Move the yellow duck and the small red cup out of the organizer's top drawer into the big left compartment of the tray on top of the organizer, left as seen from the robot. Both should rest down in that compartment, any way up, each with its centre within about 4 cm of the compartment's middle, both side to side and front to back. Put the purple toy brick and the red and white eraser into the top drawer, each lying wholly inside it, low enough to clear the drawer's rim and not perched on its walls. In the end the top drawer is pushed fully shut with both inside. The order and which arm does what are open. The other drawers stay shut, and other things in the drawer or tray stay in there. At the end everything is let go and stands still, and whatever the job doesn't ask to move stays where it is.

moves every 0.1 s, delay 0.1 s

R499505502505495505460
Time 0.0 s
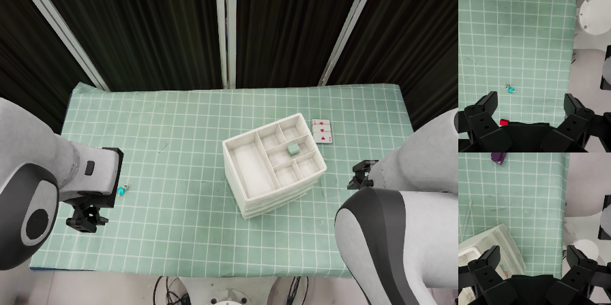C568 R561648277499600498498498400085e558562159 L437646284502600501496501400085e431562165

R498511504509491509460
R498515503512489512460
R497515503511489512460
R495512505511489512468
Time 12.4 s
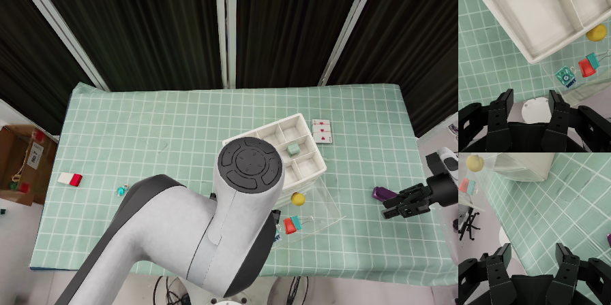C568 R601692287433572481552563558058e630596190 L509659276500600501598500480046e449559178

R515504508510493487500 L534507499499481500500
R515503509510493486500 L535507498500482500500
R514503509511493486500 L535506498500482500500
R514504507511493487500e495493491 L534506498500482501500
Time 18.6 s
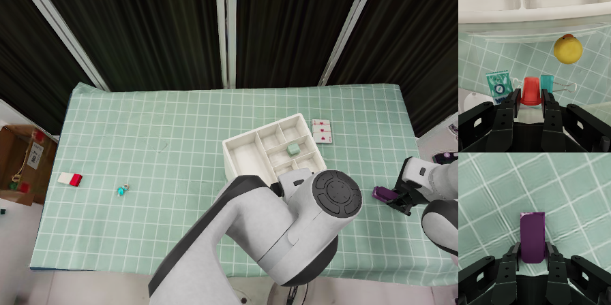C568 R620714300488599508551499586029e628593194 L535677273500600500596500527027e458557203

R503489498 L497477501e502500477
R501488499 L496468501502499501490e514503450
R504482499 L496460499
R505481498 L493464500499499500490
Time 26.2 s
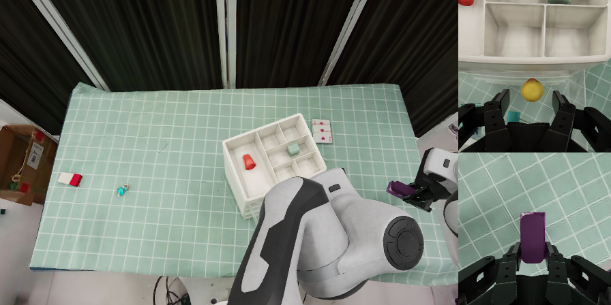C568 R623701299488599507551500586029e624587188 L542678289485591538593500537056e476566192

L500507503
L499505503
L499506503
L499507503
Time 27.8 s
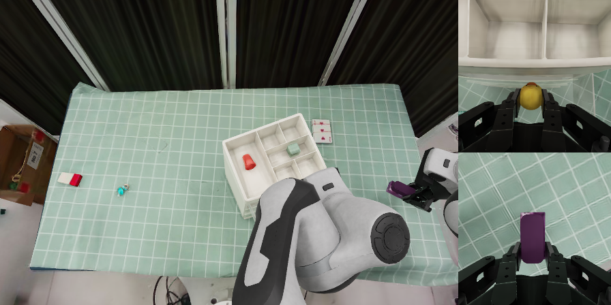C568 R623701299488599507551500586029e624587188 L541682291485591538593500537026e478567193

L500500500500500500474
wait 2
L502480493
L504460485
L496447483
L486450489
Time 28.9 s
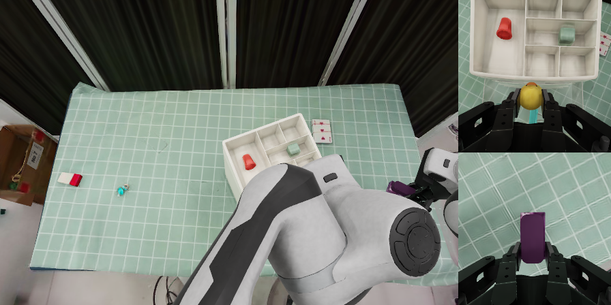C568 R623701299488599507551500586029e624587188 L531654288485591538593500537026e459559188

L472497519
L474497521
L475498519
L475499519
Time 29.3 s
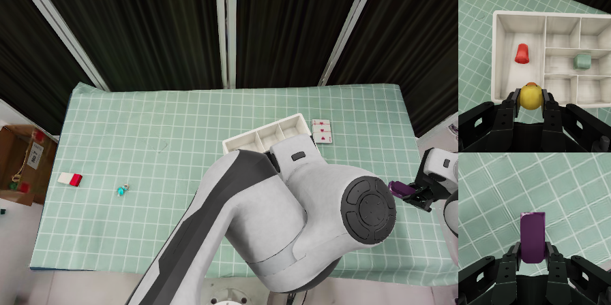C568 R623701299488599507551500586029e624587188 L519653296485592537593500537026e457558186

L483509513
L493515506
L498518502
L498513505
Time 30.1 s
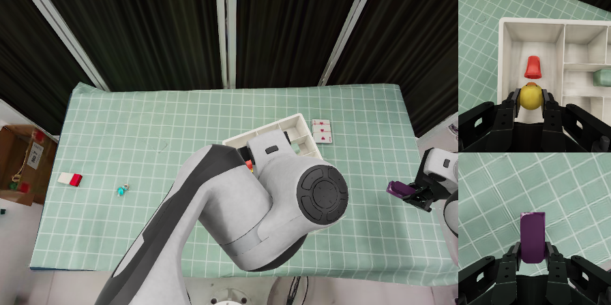C568 R623701299488599507551500586029e624587188 L514661301485592537593500537026e457558191

L501507502
L500507502
L500506502
L501504501
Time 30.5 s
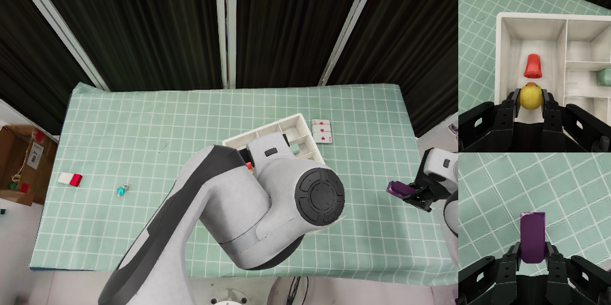C568 R623701299488599507551500586029e624587188 L513664301485592537593500537026e457557192

L501501501
hold
L501499502
hold
hold
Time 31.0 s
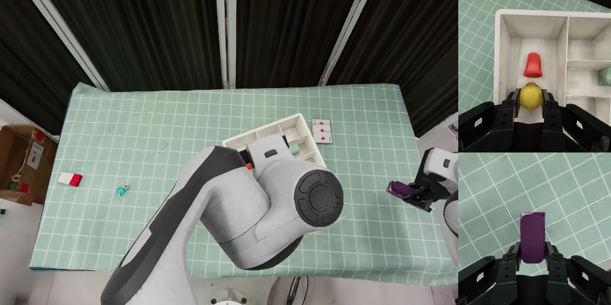C568 R623701299488599507551500586029e624587188 L514665301485591538593500537026e457557193

hold
hold
hold
R489491497500503500490 L500500500500500500514
R477482495500506500490 L500500500500500500514
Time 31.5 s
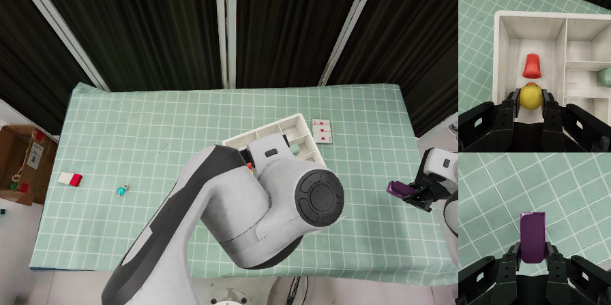C568 R622701299488599508552500585029e622586187 L514665301485591538593500537026e457557193

R469475491500507500490 L500500500500500500514
R481484493500504500490 L500500500500500500508
R484485494501505501490
R480482494501507501490
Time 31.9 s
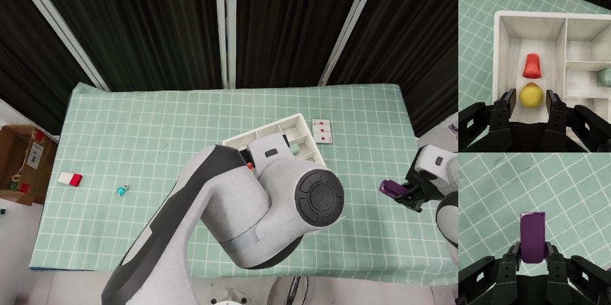C568 R613693297488599509559500581029e617580184 L514665301485591538593500537040e457557193

R470475492501507500490
R482485493500504499490
R477481492500506500490 L498477499
R467472490500510501490 L496455499
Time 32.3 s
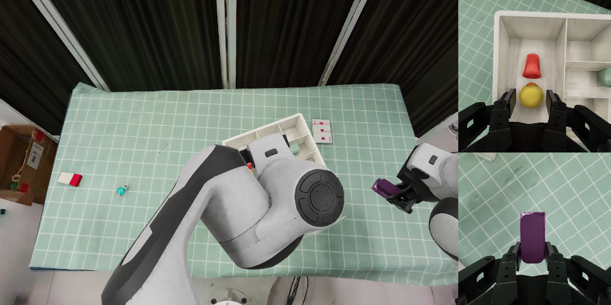C568 R604686295488599510566500575029e612576178 L514663301486591538593499537040e457558191

R460467488501510500490 L483458499500497500500
R469473489500509500490 L472480499499494500500
R475478492501508501490 L463498502498493499500
R484485494500504501490 L478496503499497498500
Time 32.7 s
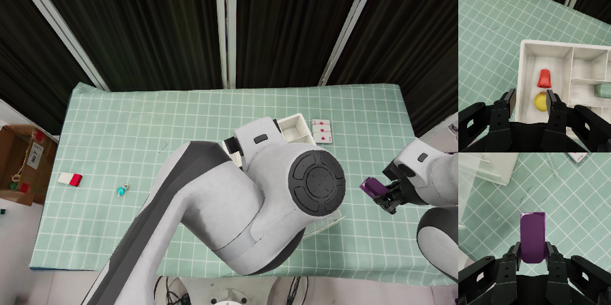C568 R589674292489599513575500566029e607574172 L503652302483592536590500544040e455559183

R481486493500505500490 L480494500500497499500
R478485492500508500490 L474498499499494499500
R469478491501508500490 L462498503499493499500
R481487492501505500490 L477497502499497499500
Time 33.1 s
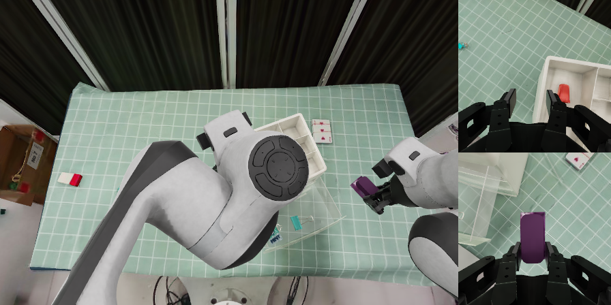C568 R579668289490599514581500558029e605574168 L492650304481592534586499550040e454559180

R483489493501505500490 L479500500500497500500
R476489491500506500490 L474502501500495499500
R465484489501507500490 L462504503499493499500
R480490492501505500490 L477503503499496499500
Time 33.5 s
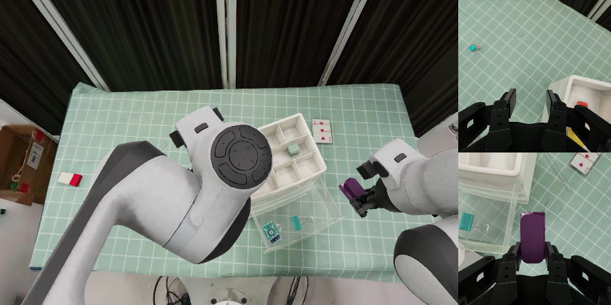C568 R569664286491598515586500552029e604575164 L481651305479593531582499557040e454559179

R483494492501505500490 L481504502500496499500
R476495490500506500490 L477507501500494499500
R464493488501507500490 L464510503500492499500
R478495492500505500490 L478506503500496499500
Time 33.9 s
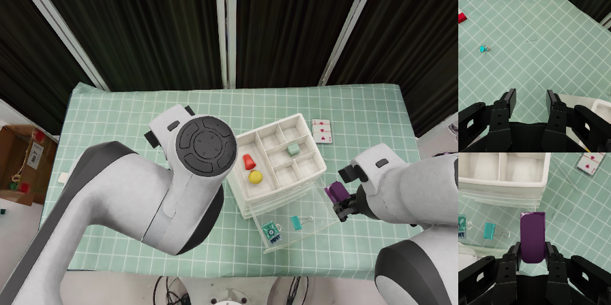C568 R558662283492598516590500545029e603575162 L470654306478593529577499564040e454559179

R483501494501505500490 L481507502500497499500
R479505494501506500490 L476510502500494499500
R469508491501506500490e499496507 L465515504499493498500
R482505495500504500490e501498506 L480509504500496499500
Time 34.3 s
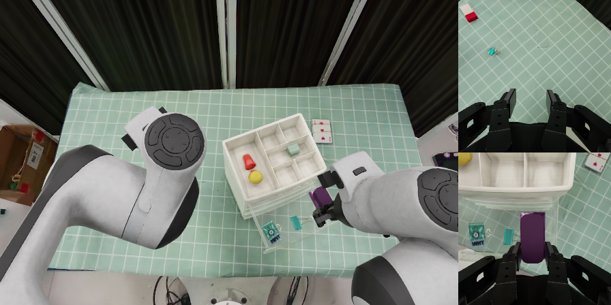C568 R549664280493598517593500538029e602574163 L459658308477594526571498570040e455559181

R496509501 L483509503500497499500e503499507
R502517504 L477511502500495500500
R498526504 L465516503499493499500
R497516503 L480510504500496499500
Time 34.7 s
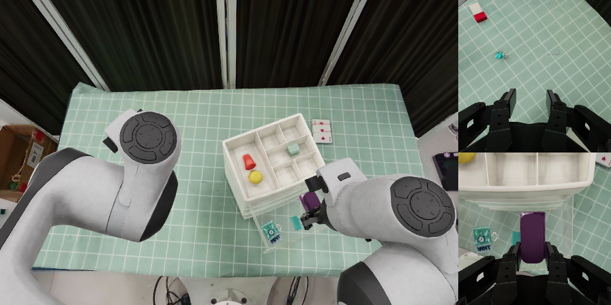C568 R547670280493598517593501537029e601571168 L449663309475594524566498575040e455558186

R499512505 L483509504500496499500
R500515506 L477511503500494499500
R499523507 L465517504499493499500
R498515505 L479511504500497499500
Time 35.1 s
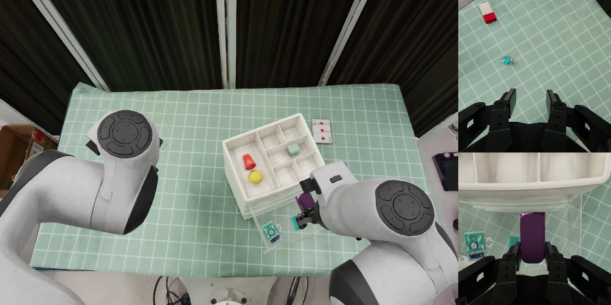C568 R546678282493598517593501537029e598567174 L439669310475595521559498581040e455557191

R498504507e502498512 L483509503500497500500
R498499510e504500511 L478510502500494500500
R496501512 L466516504499493499500
R498501508 L479511505500496499500
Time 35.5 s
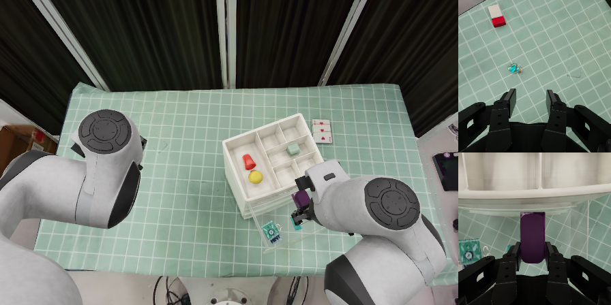C568 R545679285493598517593501537029e596565180 L429674311474595518553498585040e452556198

R498500508 L482509504500496500500
R497499509 L477509503500494500500
R495499512 L466516503499493499500
R496500508 L479511505500496499500
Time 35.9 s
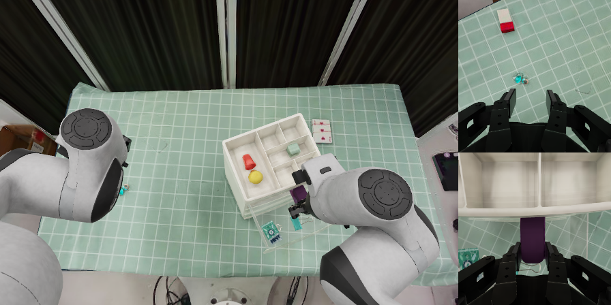C568 R544679289493598517593500536029e595563185 L419679313474595515546498589040e448555206

R498502505 L482509504500496500500
R499504504 L478509503500494500500
R498506506 L465516504499493499500
R498503505 L478512505499497499500
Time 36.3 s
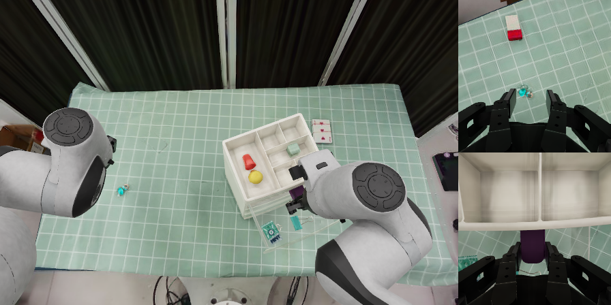C568 R543681290493598517593500537029e593561188 L409684314474596513539498592040e441555213

R500500503 L483509505500497500500
Re507504499 L479509503500494501500
Re508504499 L466516503499492500500
L477513504499496498500
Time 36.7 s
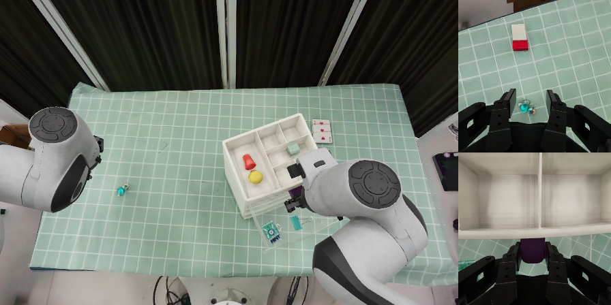C568 R543681291493598517593500536029e592561190 L399689315474596510531499595040e431555220

L480509505499496499500
L477508503499494501500
L469514504499494500500
L478513504500496499500
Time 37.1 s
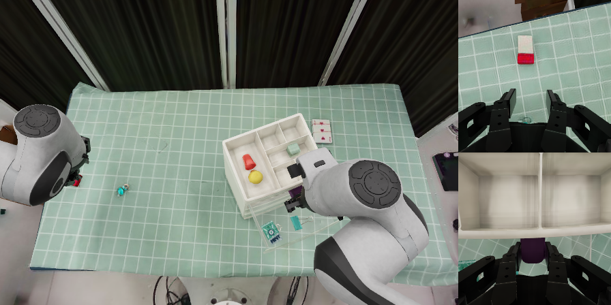C568 R543681291493598517593500536029e593561190 L389693317474596507524499597040e420558225

L485508503500497500500
L488503502500497501500
L485506502499497500500
L485508501499497499500
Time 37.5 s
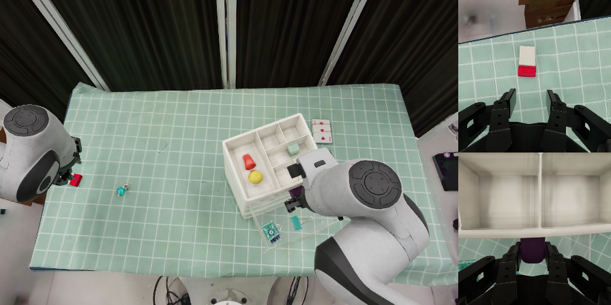C568 R543681291493598518593500536029e593561190 L383696318474597506520499598040e413560228

L490505501
Re506503501 L493502501500498500500
Re507503501 L493502501
L493503501
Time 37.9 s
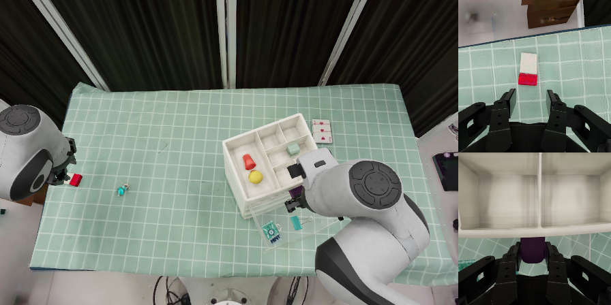C568 R543681291493598518593500536029e594562190 L380698318475597505517499599040e409562229

L492504501499499500500
L493503501
L496502501
L499500500
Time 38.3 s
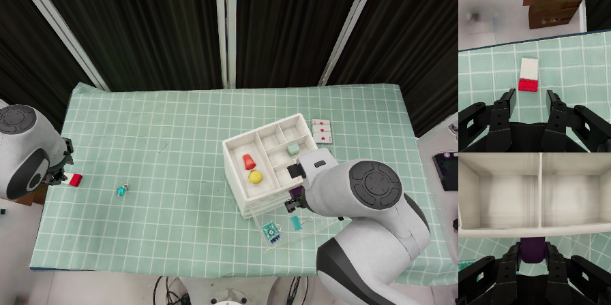C568 R543681291493598518593500536029e595562190 L377700319475597504516500599040e407563230

hold
hold
hold
hold
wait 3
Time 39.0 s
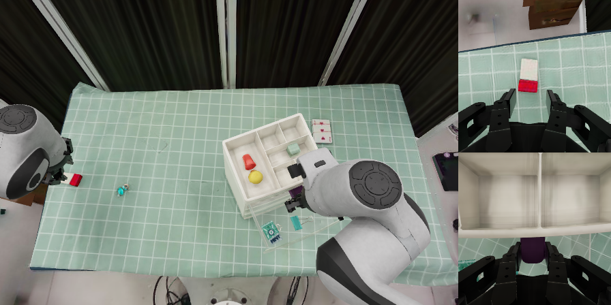C568 R543681291493598518593500536029e595562190 L377699319475597504516500599040e406563231

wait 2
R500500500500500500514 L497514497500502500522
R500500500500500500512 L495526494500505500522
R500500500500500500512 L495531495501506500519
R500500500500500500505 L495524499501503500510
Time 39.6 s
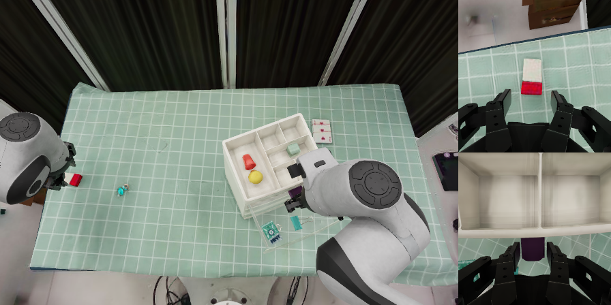C568 R543681291493598518593500536041e595562190 L376708316476597505521500598061e403566233

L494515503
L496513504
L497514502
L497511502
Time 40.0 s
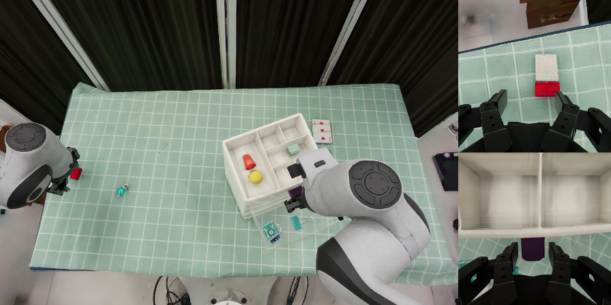C568 R543681291493598518593500536041e595562190 L375713316475597505522501598062e399569236

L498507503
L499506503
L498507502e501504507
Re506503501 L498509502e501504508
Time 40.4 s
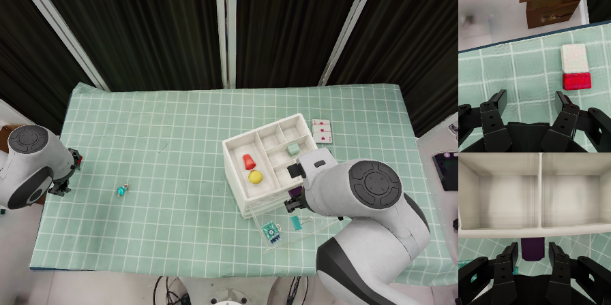C568 R543681291493598518593500536041e595562190 L374716317475597505522501598062e397571238

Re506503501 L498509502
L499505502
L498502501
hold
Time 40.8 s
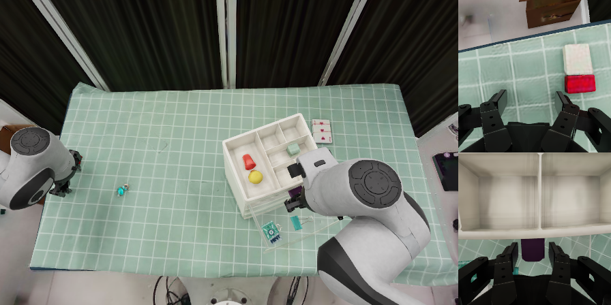C568 R543681291493598517593500536041e596563191 L373718317475597505522500598062e397572240

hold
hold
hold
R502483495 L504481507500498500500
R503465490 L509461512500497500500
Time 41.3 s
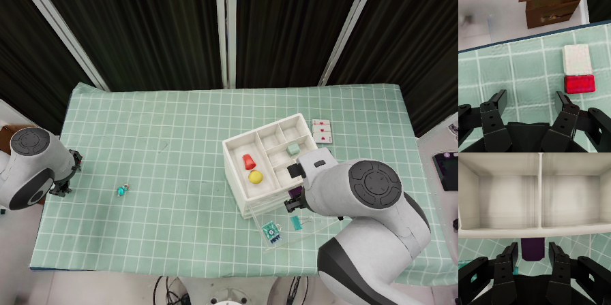C568 R543680291493598517593500537041e599565187 L374717318475597506520499598062e399571239

R505459489 L504465523499495500500
R504469490 L499487529499492500500
R501479493 L494508533499492498500
R499483495 L495506524500495499500
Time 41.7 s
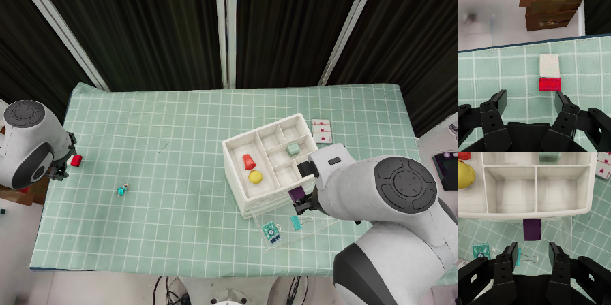C568 R544666287493598518593500537041e605571176 L374708329475597503511500599062e401570239

R501491497 L495505512e502507513
L496512505499498501500e503507513
R498502500 L497518506
R498501501 L496514508
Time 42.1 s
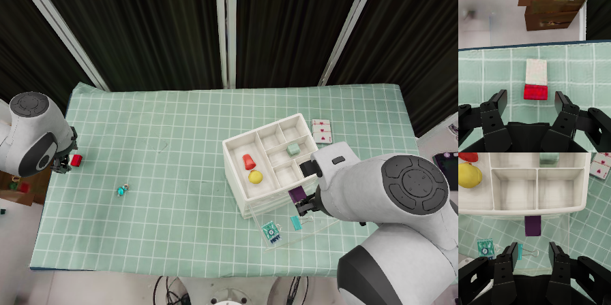C568 R545663286493598518593500536041e607573174 L373713333475597502508500600062e399575245

L495507504
L497506501
L499507501
Re505504502 L498508501
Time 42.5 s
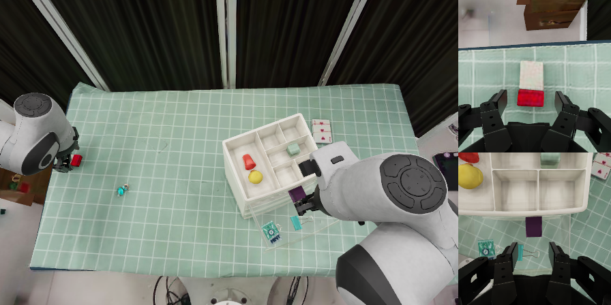C568 R545663286493598518593500536041e607573175 L371715334474597502508500600062e398578248

Re506504502 L498508501e504503507
L498507501e506503507
L500504501
hold
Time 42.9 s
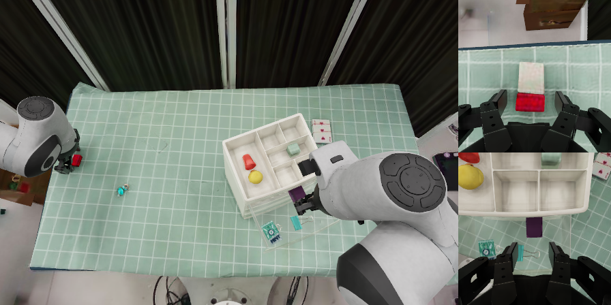C568 R545663286493598517593500536041e608573175 L371718334474597502508500600062e398579249

hold
hold
hold
hold
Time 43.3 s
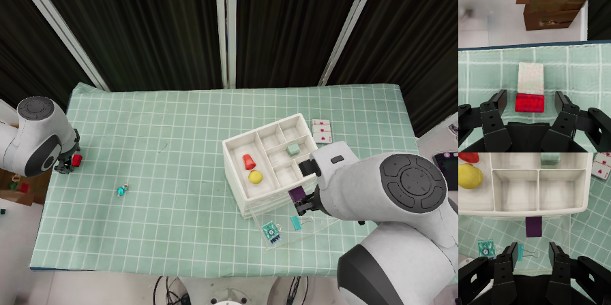C568 R545663286493598517593500536041e608573175 L370718334474597502508500600062e398579250

hold
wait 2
L500500500500499500460
L500500500500499500460
L500500500500500500460
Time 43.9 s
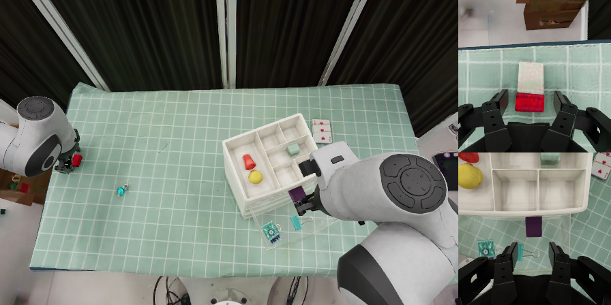C568 R545663286493598518593500536041e608573175 L370718334474597502508500600049e398579250

L500500500500500500460
L500500500500500500461
L500500500500500500465
L500500500500500500465
